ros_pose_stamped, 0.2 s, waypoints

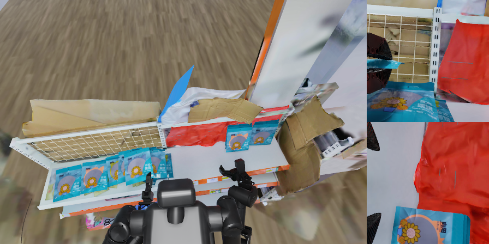R 372 -335 154, 78 21 -59, 25 -97 -2, 95. L 325 180 146, 100 -5 0, -1 -7 -100, 9. Camera -111 -39 1375, 56 -1 -83, -5 -100 -2
right_pose: {position: {x: 0.3718, y: -0.3349, z: 0.1544}, orientation: {x: -0.885, y: -0.107, z: -0.448, w: 0.063}}
right_gripper: {position: 0.0946}
left_pose: {position: {x: 0.3245, y: 0.1798, z: 0.1465}, orientation: {x: -0.507, y: 0.494, z: -0.529, w: 0.468}}
left_gripper: {position: 0.0094}

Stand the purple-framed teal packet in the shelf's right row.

right_pose: {position: {x: 0.3749, y: -0.3278, z: 0.1593}, orientation: {x: -0.884, y: -0.127, z: -0.446, w: 0.065}}
right_gripper: {position: 0.0541}
left_pose: {position: {x: 0.3236, y: 0.1775, z: 0.1489}, orientation: {x: -0.489, y: 0.501, z: -0.534, w: 0.474}}
left_gripper: {position: 0.0000}
